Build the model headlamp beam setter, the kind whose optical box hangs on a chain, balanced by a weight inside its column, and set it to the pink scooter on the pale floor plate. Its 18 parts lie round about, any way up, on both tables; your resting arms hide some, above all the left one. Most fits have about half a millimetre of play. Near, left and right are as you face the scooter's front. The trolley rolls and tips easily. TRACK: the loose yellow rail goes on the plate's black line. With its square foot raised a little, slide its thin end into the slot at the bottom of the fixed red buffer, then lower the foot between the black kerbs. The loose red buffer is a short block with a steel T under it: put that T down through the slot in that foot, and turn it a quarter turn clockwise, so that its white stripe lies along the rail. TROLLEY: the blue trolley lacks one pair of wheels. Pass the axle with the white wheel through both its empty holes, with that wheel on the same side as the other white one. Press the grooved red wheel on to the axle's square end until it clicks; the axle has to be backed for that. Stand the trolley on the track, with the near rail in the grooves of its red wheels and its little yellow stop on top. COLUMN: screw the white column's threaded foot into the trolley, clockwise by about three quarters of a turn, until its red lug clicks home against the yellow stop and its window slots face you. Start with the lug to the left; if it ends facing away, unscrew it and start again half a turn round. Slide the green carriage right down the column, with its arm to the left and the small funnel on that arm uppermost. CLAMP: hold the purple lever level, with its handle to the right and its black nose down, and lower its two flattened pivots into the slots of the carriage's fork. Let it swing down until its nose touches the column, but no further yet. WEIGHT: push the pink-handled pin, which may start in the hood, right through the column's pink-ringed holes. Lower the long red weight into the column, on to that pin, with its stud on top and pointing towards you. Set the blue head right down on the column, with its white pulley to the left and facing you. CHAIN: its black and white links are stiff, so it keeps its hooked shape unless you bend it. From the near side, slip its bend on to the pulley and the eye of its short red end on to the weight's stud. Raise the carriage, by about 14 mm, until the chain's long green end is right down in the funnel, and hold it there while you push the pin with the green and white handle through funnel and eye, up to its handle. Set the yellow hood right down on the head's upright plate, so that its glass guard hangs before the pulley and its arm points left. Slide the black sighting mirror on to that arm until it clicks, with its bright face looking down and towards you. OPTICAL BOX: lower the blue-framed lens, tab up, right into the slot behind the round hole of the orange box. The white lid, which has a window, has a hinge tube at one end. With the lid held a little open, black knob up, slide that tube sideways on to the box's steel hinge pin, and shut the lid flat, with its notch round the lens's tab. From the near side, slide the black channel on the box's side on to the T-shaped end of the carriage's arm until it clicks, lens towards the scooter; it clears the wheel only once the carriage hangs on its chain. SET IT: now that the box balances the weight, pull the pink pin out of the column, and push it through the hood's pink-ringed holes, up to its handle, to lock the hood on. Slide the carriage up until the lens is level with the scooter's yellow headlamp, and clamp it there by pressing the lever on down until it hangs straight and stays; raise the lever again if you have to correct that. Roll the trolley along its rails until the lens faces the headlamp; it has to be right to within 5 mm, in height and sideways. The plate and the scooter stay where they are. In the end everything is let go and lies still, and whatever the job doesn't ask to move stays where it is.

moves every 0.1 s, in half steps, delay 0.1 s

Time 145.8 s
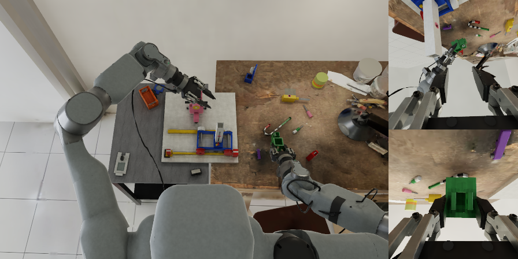C566 R582783363494563577400497495038e642688255 L519742387581549468540493591036e421671335

R426404526510440506490 L526480515498496492500
R431406527511440505490 L512490508
R429410526510440506490 L505496503
R428420523508440505490
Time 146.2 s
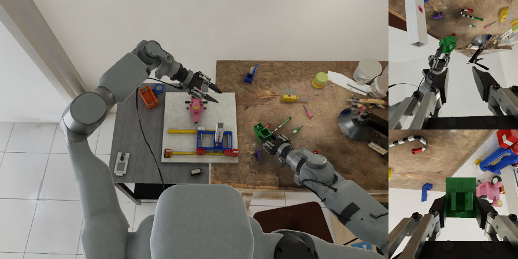C566 R562764366452557566416492446038e642692243 L524738390584544470537492592036e423673336

R426424524511440502490
R420434520511440502490
R416438520509438504490
R414450516508436503490
